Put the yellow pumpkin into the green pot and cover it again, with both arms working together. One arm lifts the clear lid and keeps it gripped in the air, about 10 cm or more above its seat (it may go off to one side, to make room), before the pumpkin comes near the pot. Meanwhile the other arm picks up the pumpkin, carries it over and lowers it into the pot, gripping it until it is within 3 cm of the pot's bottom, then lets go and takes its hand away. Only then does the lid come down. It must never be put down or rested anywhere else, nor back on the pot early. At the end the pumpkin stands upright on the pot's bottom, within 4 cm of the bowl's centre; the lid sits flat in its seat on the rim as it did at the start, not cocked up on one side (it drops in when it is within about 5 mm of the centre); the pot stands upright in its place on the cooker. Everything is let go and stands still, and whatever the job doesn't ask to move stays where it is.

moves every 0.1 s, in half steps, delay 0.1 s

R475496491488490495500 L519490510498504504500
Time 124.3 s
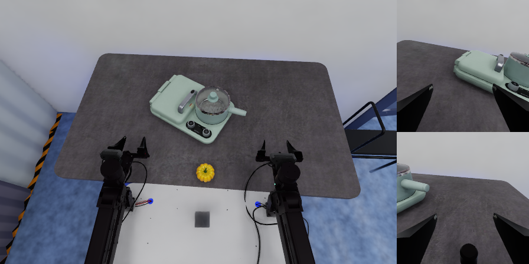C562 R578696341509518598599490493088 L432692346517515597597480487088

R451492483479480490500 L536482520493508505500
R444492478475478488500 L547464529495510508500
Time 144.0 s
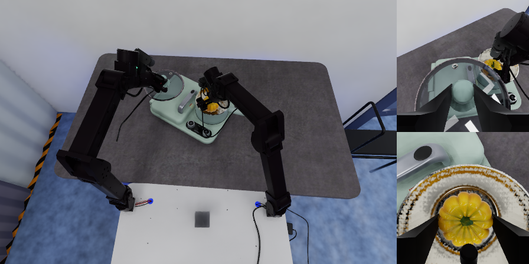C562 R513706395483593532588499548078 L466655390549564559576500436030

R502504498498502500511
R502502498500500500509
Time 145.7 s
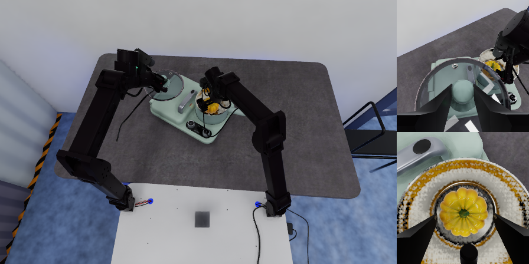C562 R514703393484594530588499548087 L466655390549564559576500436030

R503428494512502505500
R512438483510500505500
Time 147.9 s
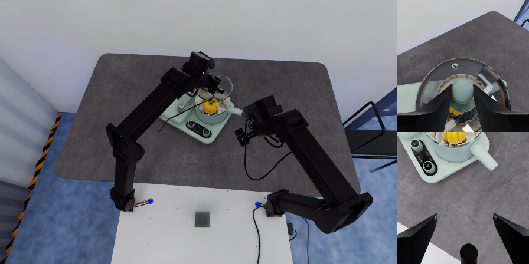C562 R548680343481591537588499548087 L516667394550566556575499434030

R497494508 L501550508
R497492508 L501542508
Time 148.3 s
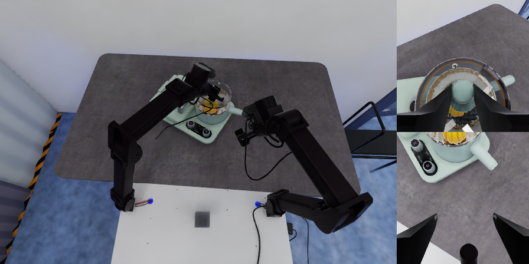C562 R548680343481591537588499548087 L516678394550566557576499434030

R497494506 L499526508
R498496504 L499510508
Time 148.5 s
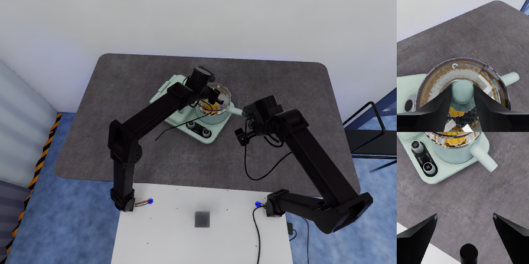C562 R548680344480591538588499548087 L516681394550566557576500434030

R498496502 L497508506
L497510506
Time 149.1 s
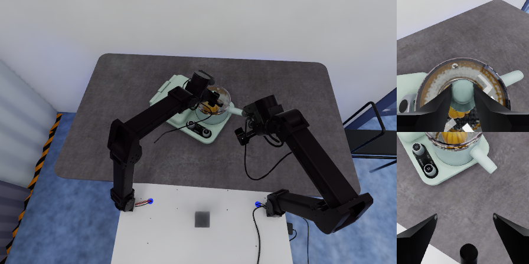C562 R547679344480590538588499548087 L516684394550565557576500434030

L497514506
L497512506
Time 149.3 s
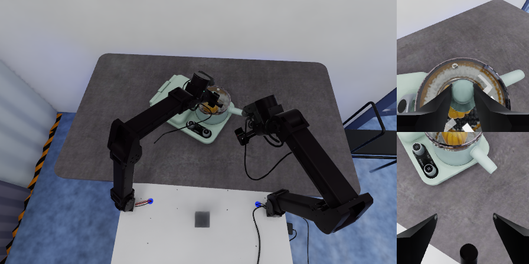C562 R547679344480590538588499548087 L516686394550565557576500434030

L497506506
L497502506
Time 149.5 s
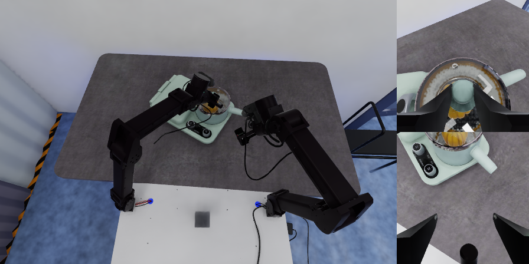C562 R547679344480590538588499548087 L516687394550565557576500435030

L497502506
L498502504
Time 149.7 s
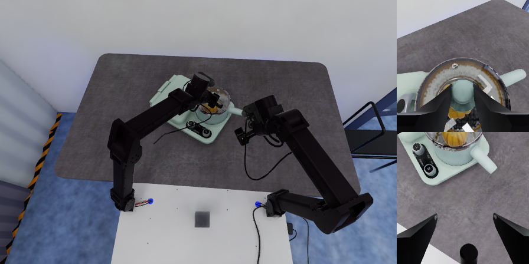C562 R547679344480590538588499548087 L516686394550565557576500435030

L498502504
L498502504
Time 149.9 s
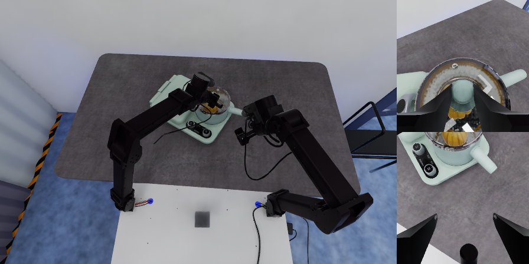C562 R547679344480590538588499548087 L516687394550565558576500435030

hold
hold
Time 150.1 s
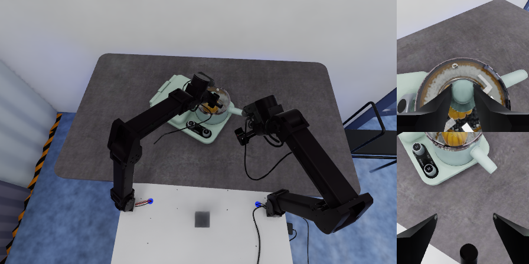C562 R547679344480590538588499548087 L516686394549564558576500435030

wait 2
L500500500498500500520
L500500500500500500520
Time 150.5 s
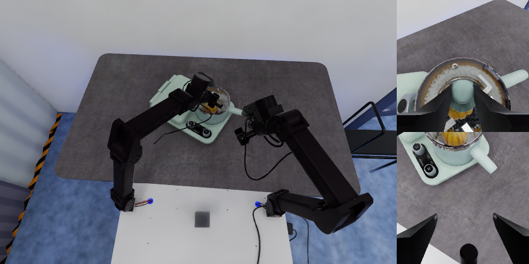C562 R547679344480590538588499548087 L516687395549565558576500435032

L500500500500500500517
L496506496
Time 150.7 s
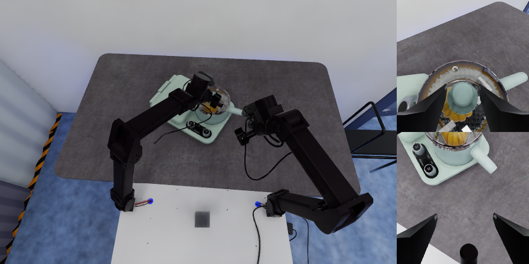C562 R547679344480590538588499548087 L516685395550563559576500435048

L496508496
L496508496
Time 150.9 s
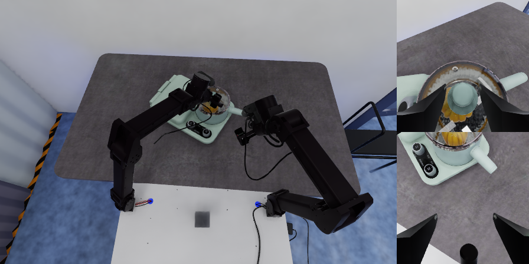C562 R547679344480590538588499548087 L516686395550564559576500435049

L498506498
L487486485498500502513
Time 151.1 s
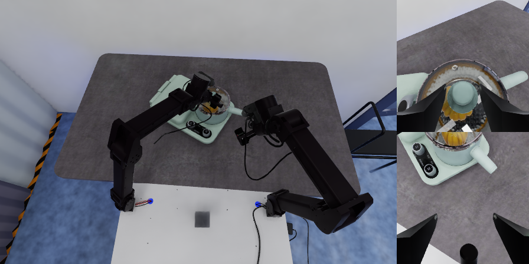C562 R547679344480590538588499548087 L516686395549564559576500435049

L476468474498500502513
L467450463500500500522
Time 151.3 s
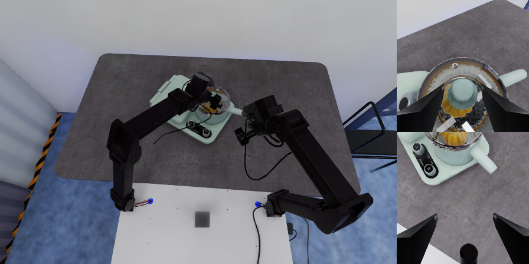C562 R547679344480590538588499548087 L515685393549565558576500435058

L466446458500500500516
L468456461498500500519
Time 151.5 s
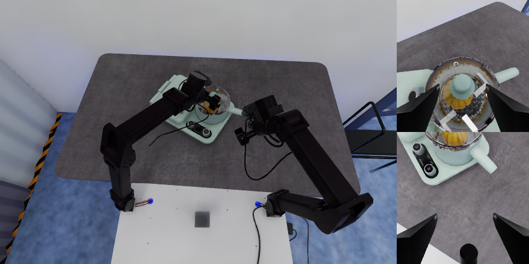C562 R547679344480590538588499548087 L511677389549564559576500435076

L469462467498500502512
L482482480498500502506
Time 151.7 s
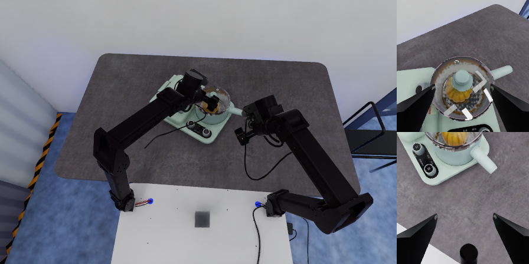C562 R547679344480590538588499548087 L509674386549564559576500435084

L493496491
L498506498
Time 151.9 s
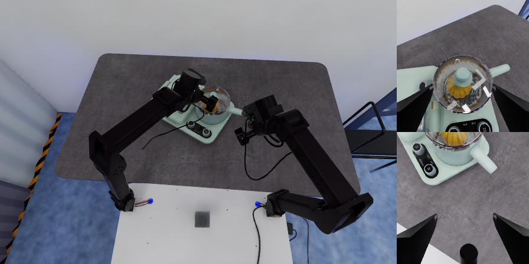C562 R547679344480590538588499548087 L507672385549564559576500436087

L498504500
L500504500
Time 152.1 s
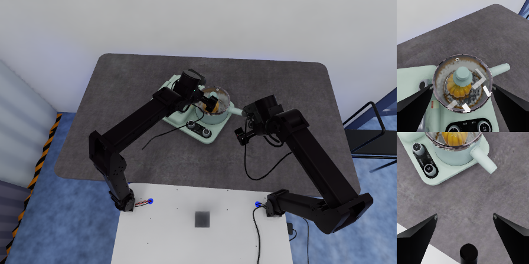C562 R547679344480590538588499548087 L507672384549565558576500436087

hold
hold
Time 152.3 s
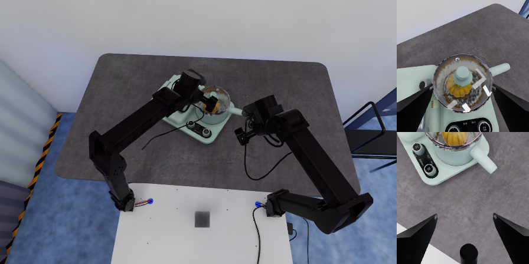C562 R547679344480590538588499548087 L507672384549565558576500436087

hold
hold
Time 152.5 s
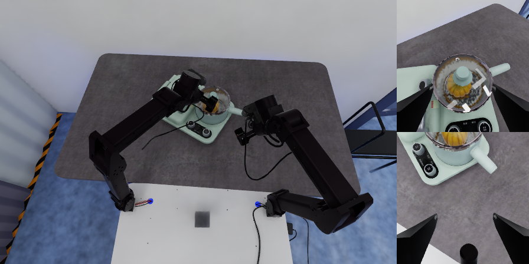C562 R547679344480590538588499548087 L507672384549565558577500436087

hold
hold
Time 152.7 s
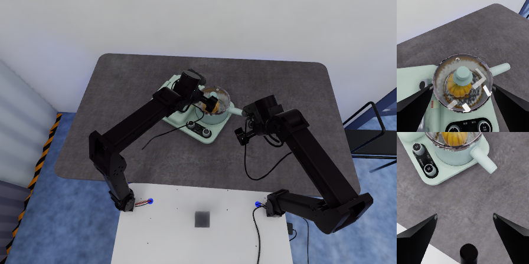C562 R547679344480590538588499548087 L507673384549565558577500436087

hold
hold
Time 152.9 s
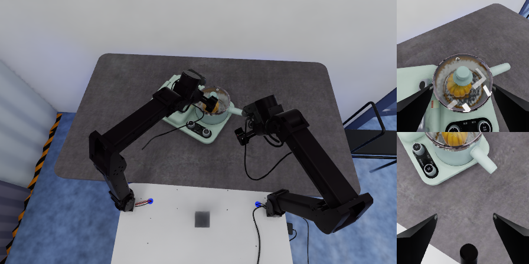C562 R547679344480590538588499548087 L507673384549565558577500436087

hold
hold
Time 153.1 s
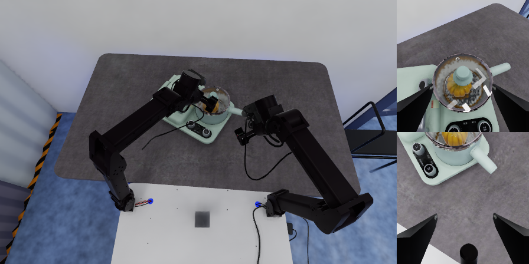C562 R547679344480590538588499548087 L507673384549565558577500436087

hold
hold
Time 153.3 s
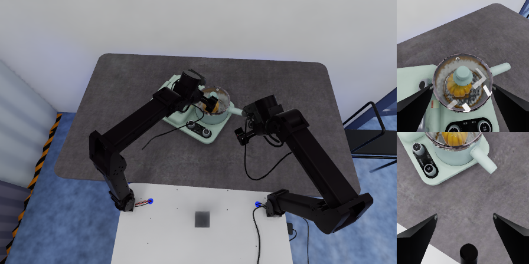C562 R547679344480590538588499548087 L507673384549565558577500436087

done
